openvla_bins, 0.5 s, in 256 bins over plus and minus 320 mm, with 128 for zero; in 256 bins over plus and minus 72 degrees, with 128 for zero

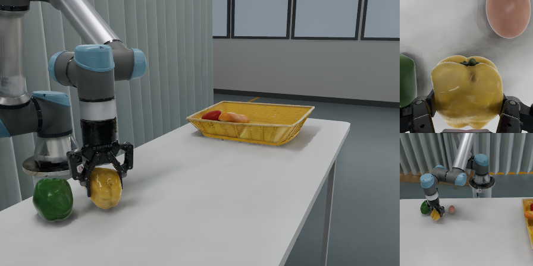R -215 127 866, 1 96 27, 86 -14 49, 69. Camera 393, 0 -96 -27

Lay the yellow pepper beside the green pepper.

128 128 128 128 128 128 248
